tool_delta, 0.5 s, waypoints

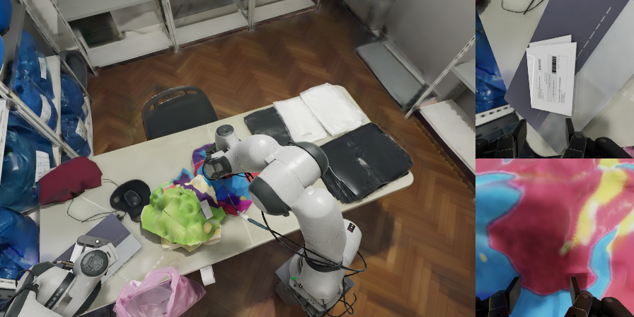R -45 1171 588, 1 100 -2, 76 0 65, 62. L -570 1052 129, -53 85 6, 84 53 -10, 50. Camera 1217, 0 87 50, 100 0 0

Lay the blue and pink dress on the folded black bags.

R509501528500502500499 L500500500500500500501
